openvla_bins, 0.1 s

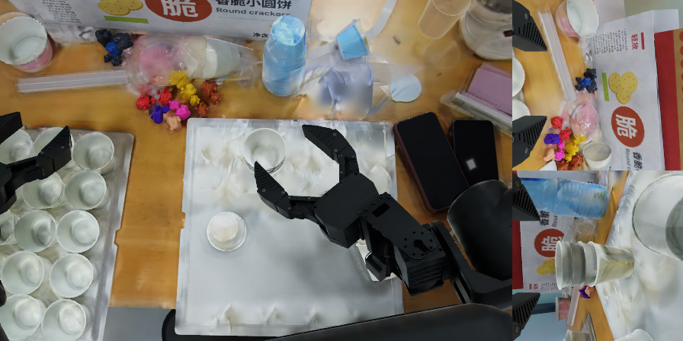R 36 -33 676, -57 -58 58, -78 61 -15, 84. L -326 -67 705, 24 -60 77, 96 27 -8, 77. Camera 798, 0 -24 -97

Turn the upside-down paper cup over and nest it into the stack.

135 126 127 128 127 127 200 134 131 127 129 130 136 179
